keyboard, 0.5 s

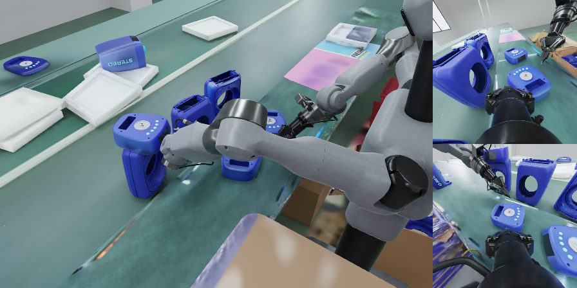R 201 815 943, -69 71 -14, -12 9 99, 0. L 1 813 947, 38 61 69, 80 16 -58, 0. Camera 888, 0 64 77, 100 -1 0

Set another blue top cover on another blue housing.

R> a7 f42 w3 i1 e2 l1 L> d9 f41 s4 i1 e2 j1
